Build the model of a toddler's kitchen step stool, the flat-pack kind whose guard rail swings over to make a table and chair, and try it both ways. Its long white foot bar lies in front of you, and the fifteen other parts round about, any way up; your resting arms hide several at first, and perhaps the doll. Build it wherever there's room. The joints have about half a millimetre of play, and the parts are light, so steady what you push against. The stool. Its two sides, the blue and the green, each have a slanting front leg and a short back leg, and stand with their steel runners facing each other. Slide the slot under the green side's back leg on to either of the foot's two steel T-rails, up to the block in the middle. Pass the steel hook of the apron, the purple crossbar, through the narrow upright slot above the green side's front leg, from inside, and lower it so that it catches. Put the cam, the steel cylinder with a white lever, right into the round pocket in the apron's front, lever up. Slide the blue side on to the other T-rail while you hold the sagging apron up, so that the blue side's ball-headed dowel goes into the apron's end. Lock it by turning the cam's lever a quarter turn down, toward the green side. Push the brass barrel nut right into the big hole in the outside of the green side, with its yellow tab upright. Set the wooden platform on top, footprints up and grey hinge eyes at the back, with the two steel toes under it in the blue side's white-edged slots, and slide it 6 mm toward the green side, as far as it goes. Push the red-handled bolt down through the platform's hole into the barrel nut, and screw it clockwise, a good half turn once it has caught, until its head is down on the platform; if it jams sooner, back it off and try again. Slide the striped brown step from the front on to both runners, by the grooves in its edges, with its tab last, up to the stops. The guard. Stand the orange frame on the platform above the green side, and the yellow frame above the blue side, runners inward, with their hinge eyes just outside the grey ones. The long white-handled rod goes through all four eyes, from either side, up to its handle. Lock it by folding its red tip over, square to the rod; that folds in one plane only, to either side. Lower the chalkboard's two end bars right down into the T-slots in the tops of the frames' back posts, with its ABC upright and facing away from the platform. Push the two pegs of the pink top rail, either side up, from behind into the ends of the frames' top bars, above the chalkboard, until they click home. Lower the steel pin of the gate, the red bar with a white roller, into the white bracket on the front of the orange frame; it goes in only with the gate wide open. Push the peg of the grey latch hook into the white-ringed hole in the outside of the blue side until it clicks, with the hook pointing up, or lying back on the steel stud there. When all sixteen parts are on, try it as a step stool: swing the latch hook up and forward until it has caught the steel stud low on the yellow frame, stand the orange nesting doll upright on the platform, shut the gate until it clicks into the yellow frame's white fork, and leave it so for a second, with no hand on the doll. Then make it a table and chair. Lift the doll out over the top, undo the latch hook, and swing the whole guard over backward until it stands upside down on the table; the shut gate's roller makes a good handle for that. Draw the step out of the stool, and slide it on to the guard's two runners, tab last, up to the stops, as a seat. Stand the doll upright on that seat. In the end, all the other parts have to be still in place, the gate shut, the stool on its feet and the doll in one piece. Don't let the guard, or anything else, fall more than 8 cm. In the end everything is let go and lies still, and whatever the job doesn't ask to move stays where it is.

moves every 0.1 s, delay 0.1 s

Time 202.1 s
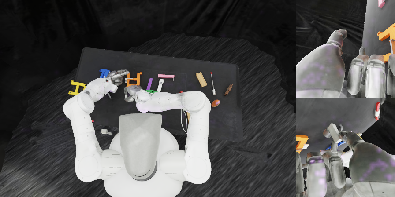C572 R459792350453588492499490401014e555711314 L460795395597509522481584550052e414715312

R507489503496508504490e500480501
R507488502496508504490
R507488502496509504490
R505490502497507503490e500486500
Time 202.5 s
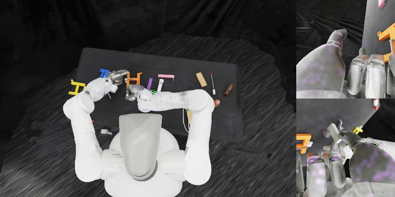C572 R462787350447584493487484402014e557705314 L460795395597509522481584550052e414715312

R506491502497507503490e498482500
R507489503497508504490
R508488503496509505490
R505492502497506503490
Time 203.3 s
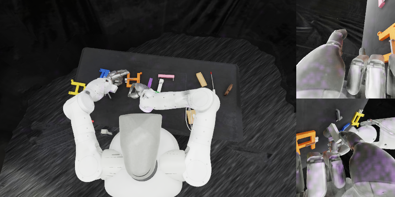C572 R468779352436577498468471410014e560696312 L460795395597509522481584550052e414715312

R509489503495511505490
R508491502495510505490e501486497
R508491503495510505490e500484497 L501499499500501502500
R509489504496511505490 L503498498501503503500
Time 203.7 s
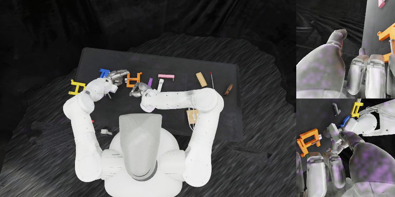C572 R471775353431572502457461419014e563694311 L460795395597510522480584550052e414715312

R508492503496509504490 L503497499501503502500
R509493502495510505490 L505496498502506504500
R510492502494512506490e504490497 L507495496504509508500
R508494502495509504490e499486497 L506495497504508506500
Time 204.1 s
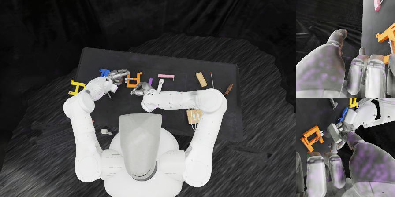C572 R475772353426567509448452429014e567693310 L462794393598515515479582554052e415713313

R507492503496509504490 L507495497504509506500
R510492503495512506490 L509494496504511509500
R508495503496509504490 L507494498503508507500
R508496503495510504490e503494498 L508495497503509507500
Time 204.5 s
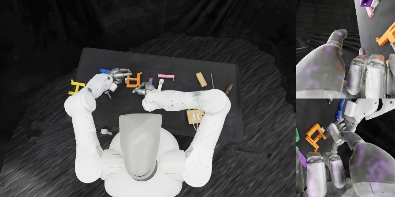C572 R478769354423562515442443441014e569691309 L465792392597525503479576561052e418710314

R511494503494513506490e505494497 L510494494505512509500
R507495503497508504490 L507494497504508506500
R507496503496509504490 L506495497503508506500
R510495503494513506490 L509494495504511509500
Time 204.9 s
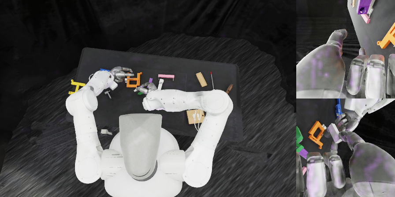C572 R482767355422558523439435454014e571690308 L468790390593535491480570568052e421706315

R507497502496508504490 L508494497503508506500
R507496503496508504490 L507495497504508506494
R510497503494513506490 L509494495505512509494
R508497503497509504490 L507494498503508506500
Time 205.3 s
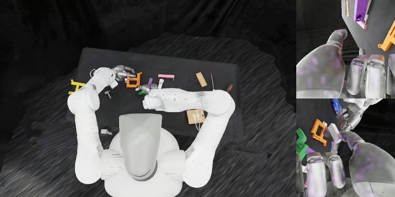C572 R486766356422554531438427470014e572687307 L471788388587546481483564575050e425703315

R507498502496508504490 L507495497503508506500e502494500
R511498503494512506490e502493497 L509495495504512509500e505492500
R507498503497508504490e498490498 L507494498504508506500
R507499503496508504490 L507495497504508506500
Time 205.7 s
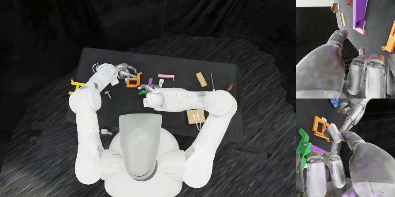C572 R489765357423550539441421484014e572685305 L475786386578555472488558580049e428700315

R510500503494512505490 L509494495504511509500
R508500503496509504490 L507494497503508506500
R507500502496509504490 L507495497503508506493e502494499
R510501503494513506490e501495498 L509494495505512509493e504492499
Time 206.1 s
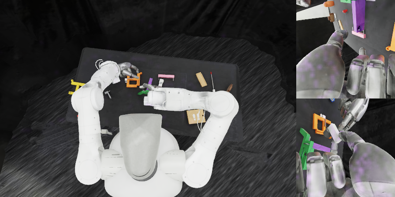C572 R493765358426548546445417498014e574685305 L478784384568564465493553584047e431696315

R507500503496508504490e497491498 L507494497504508506500
R507501503496508504490 L507495497503508506500
R510503503494513506490 L509494496504511509500
R508502502496509504490e497492498 L508494497503508506500
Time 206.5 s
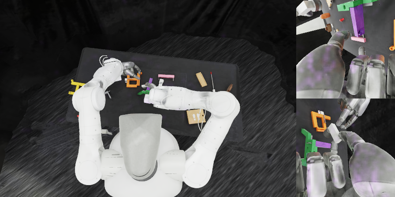C572 R496765359430546554453413513014e575684304 L481782383555573461500547588041e433694314

R508502502496508504490e493486498 L507495496503508506500e499496499
R510503503494512505490 L509494495505512509500e500494498
R507503503496509504490 L506495498504508506500
R507504503496508504490 L507495497503508506494
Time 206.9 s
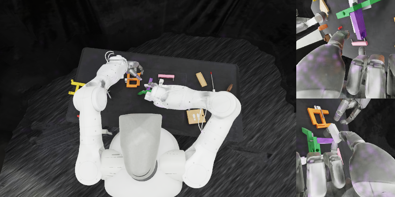C572 R500767360435546561462411526014e574682304 L485779381542581459508542590041e436691314

R510506503494512506490e493488499 L509494495504511509494
R507504502496509504490e487482498 L508495496503508506500
R506504503497508503490 L506496496503508506500e497498499
R509508503495511505490 L507495496504510508500e498497499
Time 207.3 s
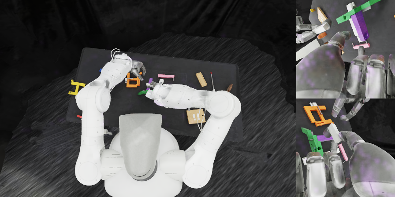C572 R503769361441546567472411536014e572679303 L488777379528587458515539591035e440688313

R508507503496509504490e494494500 L507494498503508506500
R507507502496508504490e491491500 L508495497503508506500
R507509502496508504490 L508495496504510507500
R507510502496508504490 L508495496504509507500e499498499
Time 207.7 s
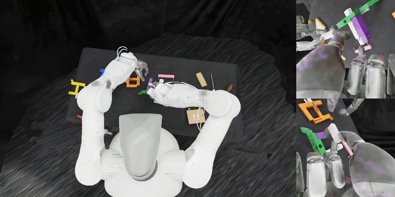C572 R506772362447546571484412545014e571678304 L491775377513591460523536590035e441687313

R505509502497506503490 L508494495504510508500e497499500
R504507502498505502490e496499501 L507494496504510508500
R503504501499503501490e495497501 L508495497503508506500
L507496496503508506500
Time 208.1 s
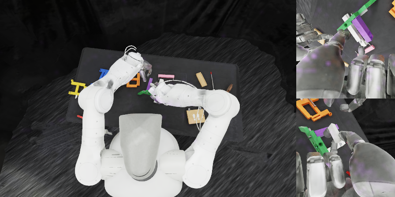C572 R508775362452547574492414550014e570679304 L494773375498594465532534588035e443686312

L506495496503508507500e499501500
L507495497503508506500e495503501
L503497499502505504500
L504497498502505504500
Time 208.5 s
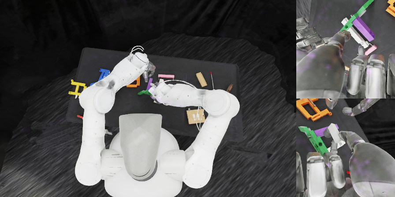C572 R509776362452547574492414550014e570679304 L496772374486594470539533586035e444685312

L505497497502506504500
L505497497502506504500e496504502
L504497498502505504500e493506503
L502498499501503503500
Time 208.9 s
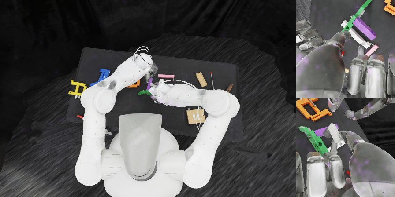C572 R509776362452547574492414550014e570679304 L499770373478594475544533583035e445685312

L502498498501503503500
Re496496500 L503498498501504502500
Re496496500 L503498499501504502500e495505502
L503498499502503503500e493507503
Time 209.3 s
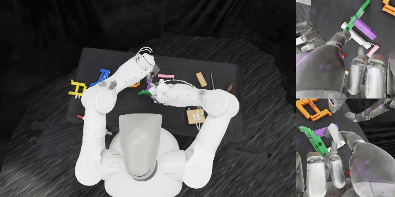C572 R509776362452547574492414550014e569678304 L500770372473594478548533582035e445686312

L501499499501502503500
L502499499501503502500
L503498498501504502500
L503498498501504503500
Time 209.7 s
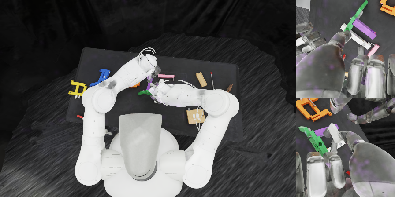C572 R509776362452547574492414550014e569678304 L501769371469593481550533580035e445687312

L502499499501502502500e494507503
L502498499501502502500e492509504
L501499499501503502500
L502499499501503502500
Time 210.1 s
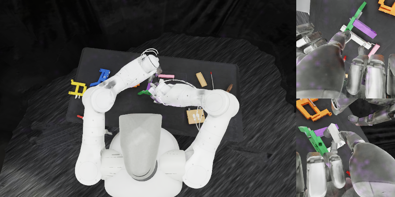C572 R509776362452547574492414550014e569678304 L502768371465592484552534579035e444689313

hold
hold
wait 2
L501503498
L501507495501499500500
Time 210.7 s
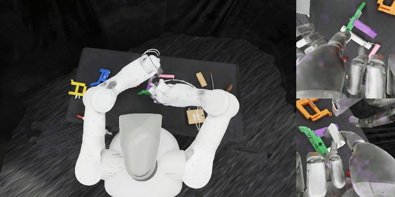C572 R509776362452547574492414550014e569678304 L502768370463592485553534578035e444688313

L501505496
L502504497
L503506496e494510503
L503507496e493511504
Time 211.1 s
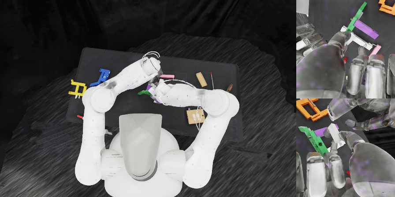C572 R509776362452547574492414550014e569678304 L503771369463592486552533579035e444689313

L501506497
L502505497
L502505497
L502504497
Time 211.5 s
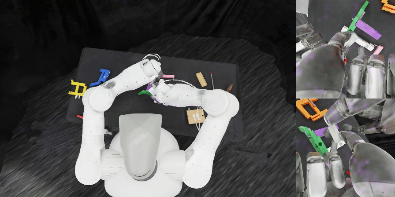C572 R509776362452547574492414550014e569678304 L503773367463592486552533579035e442692314

L502502498
L502502498500499500495e496508502
L502503498500500500495e495509502
L501504498
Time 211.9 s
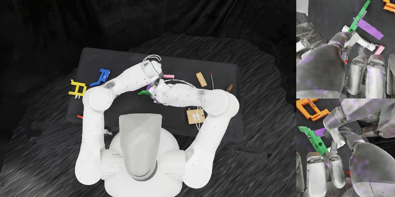C572 R509776362452547574492414550014e569678304 L504774366463592486552533579031e441693314

L501503498
L501503498
L502503498
L502504498
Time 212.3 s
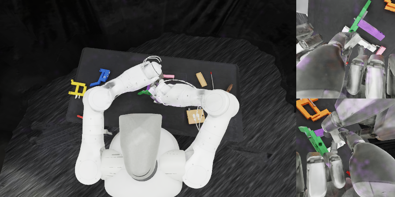C572 R509776362452547574492414550014e569678304 L504776366463592486552533579030e441695315

L501502499
L502502499500500499493
L502502499500499499493
L502503499500499500490
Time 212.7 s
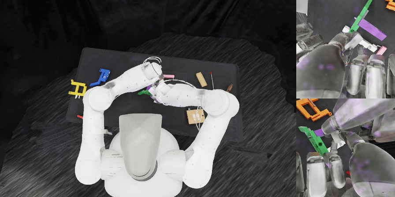C572 R509776362452547574492414550014e569678304 L505777365464592485552533579023e441695315

L501503499500500500493e498507501
L501502499500500500495e497507501
hold
L500500500500500500487
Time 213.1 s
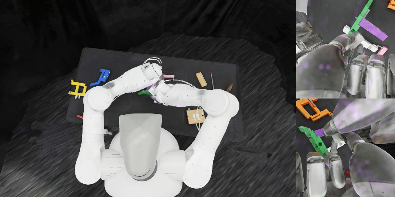C572 R509776362452547574492414550014e569678304 L505777365464592485552533579014e440697315

L500500500500500500488
L500500500500500500493
L500500500500500500493
L500500500500500500493
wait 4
R500501500500500500514
R500501500500500500509
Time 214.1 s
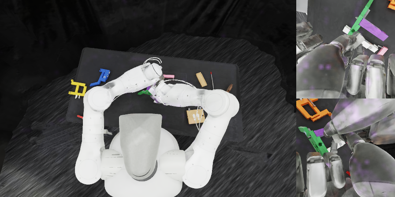C572 R509775362452547574492414550014e569678304 L505778365464592485552533579009e440697315

R500500500500500500507
hold
hold
hold
R499498498500500500518
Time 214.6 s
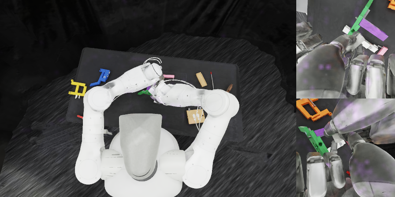C572 R509776362452547574492414550019e569678304 L505778365464592485552533579009e440697315

R498496496500500500518
R498497498500501500510
hold
hold
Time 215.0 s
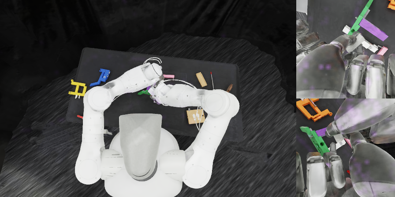C572 R508775361452548574492414550035e569677304 L505778365464592485552533579009e440697315

hold
hold
R502498498
R503497496
R504497495
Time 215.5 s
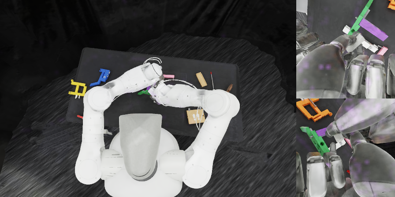C572 R508774361452547574492414550035e569677304 L505778365464592485552533579009e440697315

R504497495
R504497495
R504497495
R503497496
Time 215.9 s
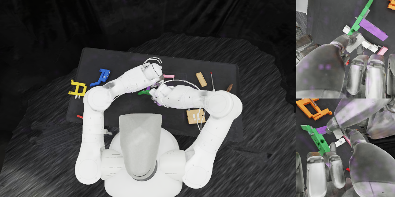C572 R510773358452547574492414550035e571676302 L505778365464592485552533579009e440697315

R502498498
R502498498
R503498497
R503498497
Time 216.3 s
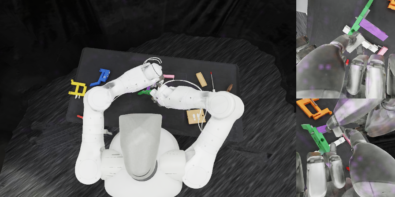C572 R510772357452547574492414550035e572675301 L505778365464592485552533579009e440697315

R502499497
R502499497e498494497
R502498497e497493497
R502498497
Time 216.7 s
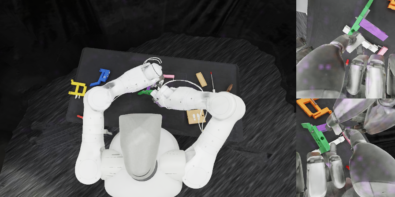C572 R511771356453547574492414550035e573673300 L505778365464592485552533579009e440697315

R502499497
R502499498
R501499499
R501499498
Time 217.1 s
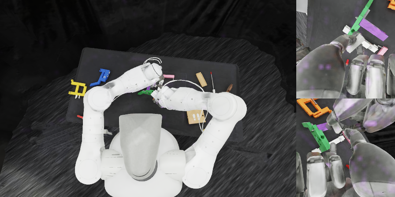C572 R512771355453547574492414550035e573672299 L505778365464592485552533579009e440697315

R502498497
R502498497
R502499498
hold
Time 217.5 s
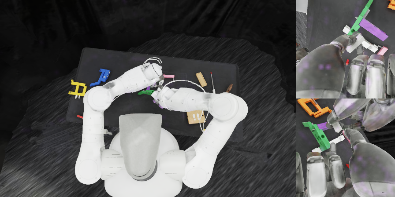C572 R513770354452547574492414550035e573672299 L505778365464592485552533579009e440697315

hold
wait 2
L500494501500500499494
L499488502500499497494
L499487502499499497494
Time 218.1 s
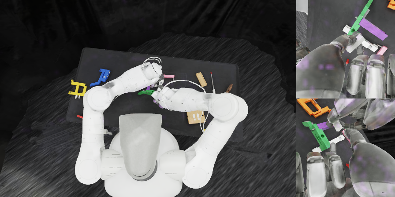C572 R513770354453547574492414550035e574672299 L505775365465593485552532579009e439696315

L499488502499498497494
L498487502499498496494
L497486503500498495494
L498486503499498495494
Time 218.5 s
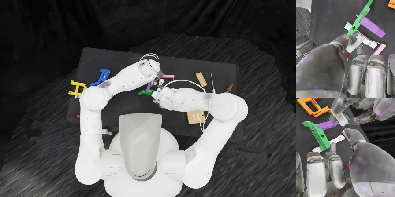C572 R513770354453547574492414550035e574672299 L504770366470594483552531580009e436694315

L498486503499498496494
L498486502499498496494
L499491501500499497494
L498491502499499496494
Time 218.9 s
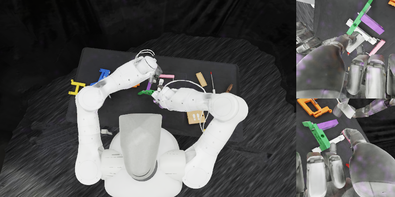C572 R513770354453547574492414550035e574672299 L504765367476595481551529581009e433692314

L498488504499497494494
L497487505499496493494
L497487504499497492494
L497488504499498493494
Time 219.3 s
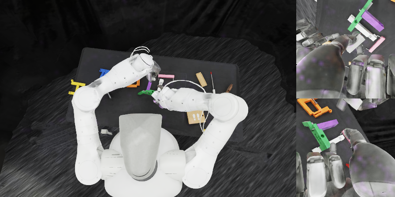C572 R513770354453547574492414550035e574672299 L503760368485597478550526582009e429692314

L496488505499496492494e490495497
L496488506498495489494e487497497
L494488507498495489494
L497493504499497493494
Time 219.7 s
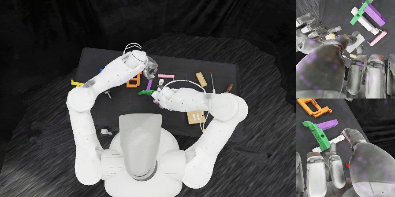C572 R513770354453547574492414550035e574672299 L501755370500597475549522585009e423691312

L496496506498496491494
L494496508497494485494
L491500510497492483494
L492505510497492483494
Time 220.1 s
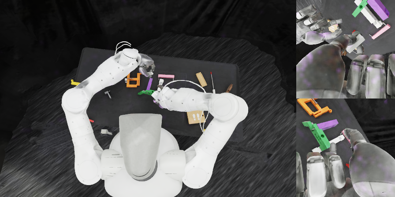C572 R513770354453547574492414550035e574672299 L499752374519594473545517588009e417694312

L493509508497494485494
L494512506498495488494
L495512506498495489494
L497508504498497493494
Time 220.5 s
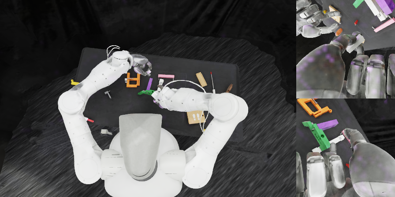C572 R513770354453547574492414550035e574672299 L496756377540587471540512591009e411701311

L498508503499498495494
L498511503499497493494
L496514504498497492494
L496513504499497493494
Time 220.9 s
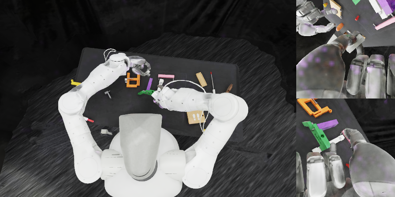C572 R513770354453547574492414550035e574672299 L495760379550582471537510592009e409706310

L498511503499497494494
L498511503499498494494
L498513503499498494494
L498514503499497495494
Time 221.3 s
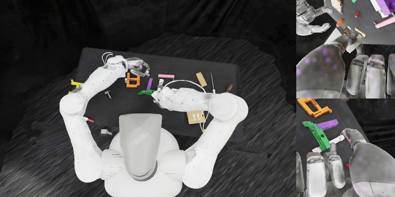C572 R513770354453547574492414550035e574672299 L494765380558577472534508594009e408711310

L498514503499497495494
L497513503499498494494
L497514502499498494494
L499510501499498496494
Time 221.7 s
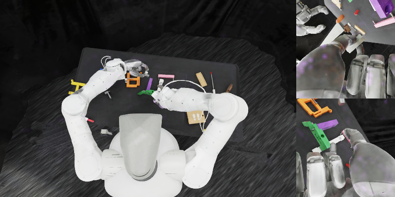C572 R513770354453547574492414550035e574672299 L493771382565571473531508595009e408716310

L499510501499499497494
L499511503500499496494
L499514502499498496494
L499514502499498496494
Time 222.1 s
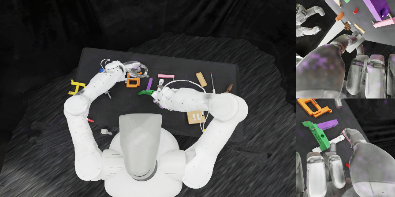C572 R513770354453547574492414550035e574672299 L492776383569567474529507595009e409720310

L499514502500498496494
L499514501500498495494
L499514501499499495494
L499512501499499497494
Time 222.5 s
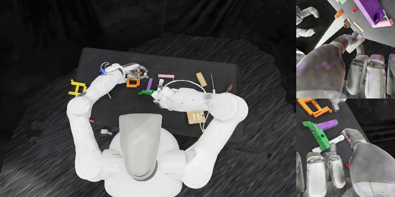C572 R513770354453547574492414550035e574672299 L491781384574562475527506596009e411725310

L500512501499499497494
L499512502500499497494
L500512501500499497494
L500510501
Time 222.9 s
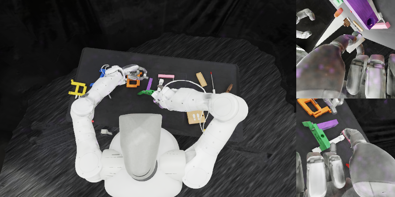C572 R513770354453547574492414550036e574672299 L491786384577559476526506596009e413730309

L500510500499499498494e504514497
L500509500e504514496
L500510500499499498494
L500507500
